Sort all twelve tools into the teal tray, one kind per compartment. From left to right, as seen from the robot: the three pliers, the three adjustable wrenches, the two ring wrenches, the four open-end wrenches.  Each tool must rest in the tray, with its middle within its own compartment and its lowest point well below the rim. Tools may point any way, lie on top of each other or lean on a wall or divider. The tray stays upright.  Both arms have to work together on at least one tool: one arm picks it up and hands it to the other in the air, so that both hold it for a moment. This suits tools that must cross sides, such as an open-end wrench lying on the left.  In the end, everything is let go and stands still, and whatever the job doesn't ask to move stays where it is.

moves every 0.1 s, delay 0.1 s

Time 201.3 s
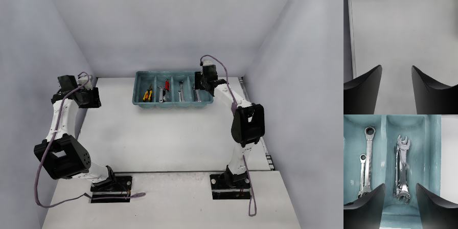C558 R549675412492560580599500510050 L401669370498576565600499504049

R521496451491502499500
R521494451491503500500
R520490452493503501500
R519489454493503501500
R514491467496502501500
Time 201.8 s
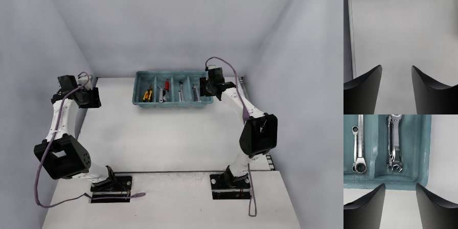C558 R555673394495569572600499508050 L401669370498576565600499504049

R512494471496502501500
R511498473496501501500
R511500472495501501500
R511496475497501501500
R509494480498501501500
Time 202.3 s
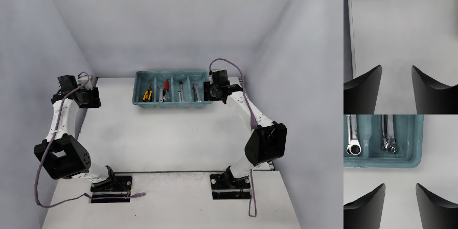C558 R559671383497574567600498506050 L401669370498576565600499504049

R507496485
R506498487
R506498488499501502500
R506498488
R506495488
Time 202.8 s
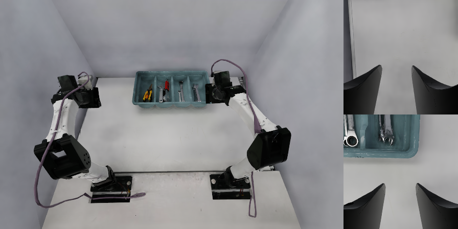C558 R561670379498576564600498506050 L401669370498576565600499504049

R506495488500501502500
R505496489
R504497493
R503498495
R502498496
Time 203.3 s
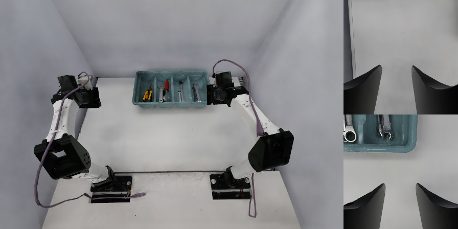C558 R562670376498577564600498506050 L401669370498576565600499504049

R502498497
R502498497
R502498498
R502497498
R502497498
R502498498
R502497498
R502497498
R502497498
R502497498
R502497498
R502497499
R501497500
R500498502
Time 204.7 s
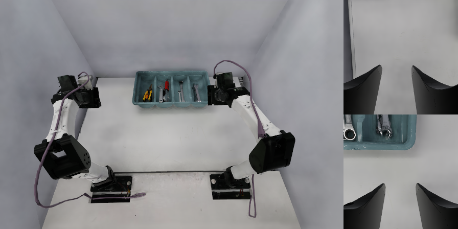C558 R563669375497577564600499505050 L401669370498576565600499504049

R499499502
R499500503
R499499503
R499499503
R499499503
